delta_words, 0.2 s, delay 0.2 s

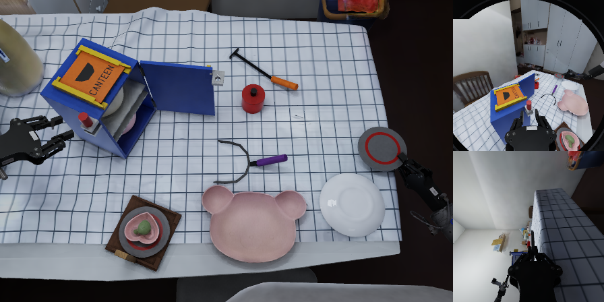R 414 822 308, -51 1 86, 1 100 0, 8. L -300 604 284, 72 37 59, 63 0 -78, 32. Camera 856, 0 93 37, 100 0 0

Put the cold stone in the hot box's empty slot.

R left 33 up 36 away 1 tipaway 1 ccw 3 tipright 1 close 8 L right 0 tipaway 0 open 2
